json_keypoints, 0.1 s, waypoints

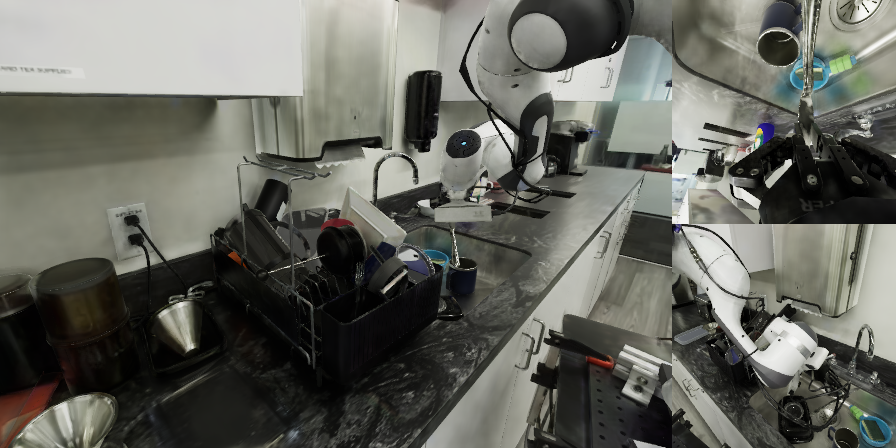R 508 -411 130, 20 -69 -69, 93 37 -10, 18. Camera 251 562 442, 55 -77 -34, -82 -58 -1
{"arm": {"points": [483.2, -327.4, 212.3, 490.4, -417.7, 131.4, 525.1, -403.9, 127.8]}}

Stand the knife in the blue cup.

{"arm": {"points": [469.3, -374.2, 215.5, 480.0, -474.7, 150.0, 499.9, -469.9, 149.1]}}
